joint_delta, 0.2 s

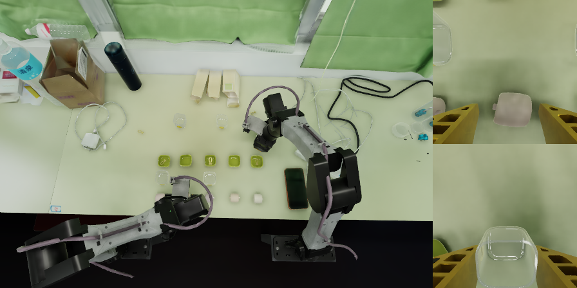R joints 14 118 80 -45 -9 -50, 387 -186 30, 9 18 -98, 90 -43 0, 47. L joints -66 87 39 -31 -23 -64, 162 103 27, 42 1 -91, 0 -100 -1, 58. Camera 70 -26 903, 32 1 -95, 1 -100 -1

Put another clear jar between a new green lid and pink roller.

R509435522443502484487 L512425576414510517501
